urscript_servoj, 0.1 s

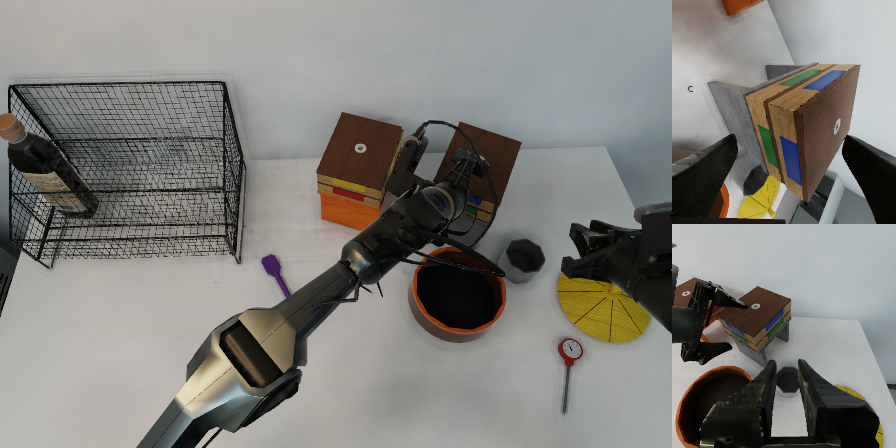R joints -28 58 -39 57 34 -71, 312 -338 246, 84 9 -53, 11 -99 0, 21. L joints -52 143 -139 13 41 -108, 441 -207 154, 58 -50 -65, 49 -42 76, 99. Camera 25 15 792, 50 -3 -87, -5 -100 0
servoj([-0.4951, 1.0177, -0.6812, 0.9897, 0.5985, -1.2430]) # right
rq_move(200) # right
servoj([-0.9036, 2.4893, -2.4312, 0.2319, 0.7084, -1.8888]) # left
rq_move(2) # left

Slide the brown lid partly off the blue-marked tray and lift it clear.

servoj([-0.4945, 1.0177, -0.6810, 0.9899, 0.5967, -1.2430]) # right
rq_move(202) # right
servoj([-0.9063, 2.4923, -2.4321, 0.2342, 0.7182, -1.8914]) # left
rq_move(0) # left
